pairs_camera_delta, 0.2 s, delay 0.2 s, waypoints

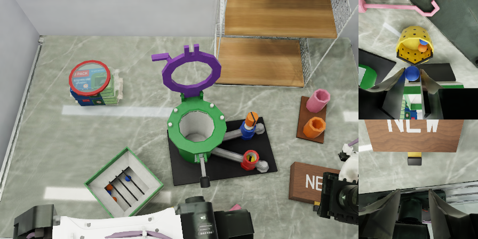R 367 223 726, 8 20 98, 98 17 -11, 44. L 15 253 711, 3 43 90, -76 60 -26, 21. Camera 869, -3 -43 -90

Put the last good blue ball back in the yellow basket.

R: position x=+0 y=+0 z=+0 rotation rx=+0.9 ry=+0.2 rz=-0.4 | L: position x=+3 y=+14 z=+33 rotation rx=+0.3 ry=-0.3 rz=-0.3 grip=-3
